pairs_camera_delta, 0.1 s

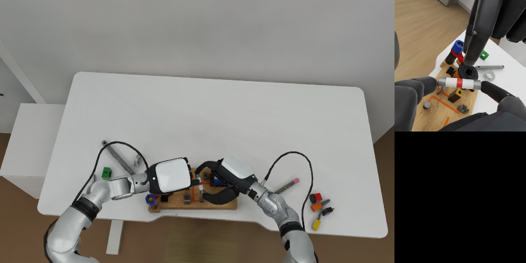R 19 155 1060, -86 30 42, -35 -94 -5, 57, tips -9 73 196, -14 149 199, -17 98 120, -37 101 116, -58 103 121. L -32 160 1038, 39 18 90, 90 -27 -34, 35, tips -6 78 199, -5 128 203, 5 92 124, 26 97 121, 46 101 126. Camera 1193, 0 -45 -89

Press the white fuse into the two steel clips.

R: position x=-8 y=-3 z=-1 rotation rx=-1.0 ry=-2.2 rz=+2.2 grip=-46 thumb thumb_x=+0 thumb_y=+0 thumb_z=+0 index index_x=+0 index_y=+0 index_z=+0 | L: position x=+11 y=-8 z=-9 rotation rx=-0.1 ry=+2.9 rz=+0.1 grip=-2 thumb thumb_x=+0 thumb_y=+0 thumb_z=+0 index index_x=+0 index_y=+0 index_z=+0
